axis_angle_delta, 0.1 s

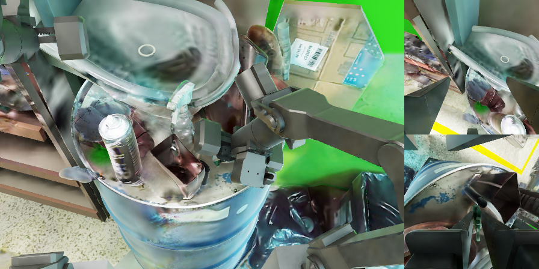R 239 -68 113, 19 46 -87, 3 88 47, 9. L 356 236 330, 77 2 -64, 3 -100 0, 86. Camera -119 10 717, 57 -6 -82, -8 -100 2

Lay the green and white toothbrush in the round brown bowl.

right position: 2.8 -2.0 3.1; rotation: -0.92 0.39 -0.03 8.6; gripper: 0.0
